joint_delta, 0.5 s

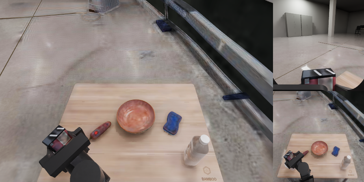R joints 18 87 63 30 -31 2, 426 230 297, 65 75 8, 76 -65 1, 59. Camera 235 0 741, 66 -1 -75, -2 -100 -1

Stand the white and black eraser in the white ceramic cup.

R573625492731602534460
